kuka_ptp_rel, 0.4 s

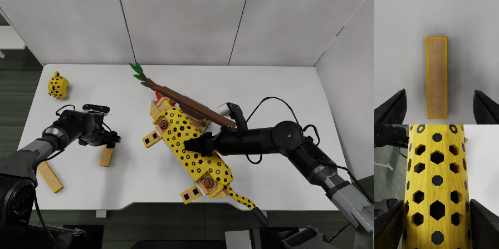R joints 25 77 -53 64 53 -25, 226 -32 279, 12 85 -50, 36 -51 -78, 62. L joints -8 93 -50 3 40 -4, 302 270 85, 16 0 -99, -10 -99 -2, 65. Camera 4 -2 856, 43 -1 -90, 2 -100 2

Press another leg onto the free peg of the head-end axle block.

R: PTP_REL {A1 0.10, A2 0.09, A3 -0.18, A4 -0.28, A5 -0.05, A6 0.22}
R: GRIP(21.3)
L: PTP_REL {A1 0.08, A2 -0.25, A3 0.21, A4 0.10, A5 -0.25, A6 -0.05}
L: GRIP(66.2)
